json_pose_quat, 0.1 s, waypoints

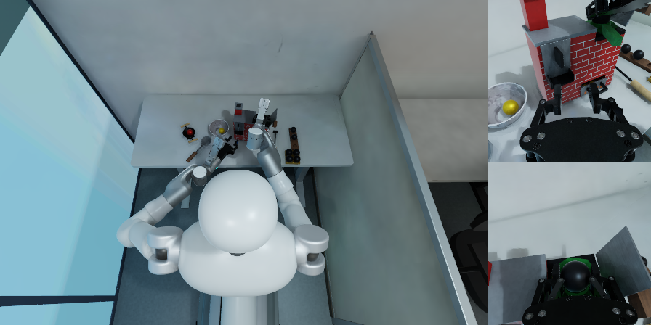R 661 -116 186, 84 -21 -50, -24 -97 0, 38. L 546 34 150, 83 -54 -14, -55 -84 0, 33. Camera -129 -11 1228, 46 -1 -89, 0 -100 1
{"right": {"position": [0.661, -0.116, 0.186], "rotation": [0.062, 0.860, -0.106, 0.495], "gripper": 0.038}, "left": {"position": [0.546, 0.034, 0.150], "rotation": [0.187, 0.723, -0.217, 0.628], "gripper": 0.033}}

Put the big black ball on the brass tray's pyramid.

{"right": {"position": [0.661, -0.116, 0.195], "rotation": [0.064, 0.861, -0.107, 0.494], "gripper": 0.027}, "left": {"position": [0.546, 0.033, 0.150], "rotation": [0.188, 0.723, -0.217, 0.628], "gripper": 0.034}}
